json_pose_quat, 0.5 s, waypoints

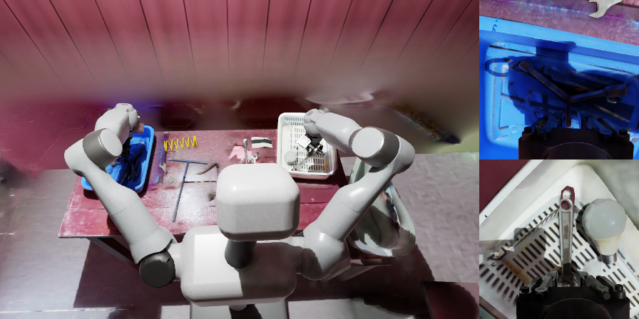R 508 -363 41, 17 -19 -97, 74 68 0, 30. L 515 476 42, -4 25 -97, -99 -13 1, 24. Camera -178 12 1158, 51 -4 -86, -5 -100 1
{"right": {"position": [0.508, -0.363, 0.041], "rotation": [0.116, 0.399, 0.908, -0.052], "gripper": 0.030}, "left": {"position": [0.515, 0.476, 0.042], "rotation": [0.082, -0.744, 0.655, 0.098], "gripper": 0.024}}

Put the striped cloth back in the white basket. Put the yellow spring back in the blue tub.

{"right": {"position": [0.551, -0.271, 0.119], "rotation": [0.069, 0.549, 0.832, -0.033], "gripper": 0.057}, "left": {"position": [0.552, 0.382, 0.118], "rotation": [0.064, -0.755, 0.651, 0.043], "gripper": 0.050}}
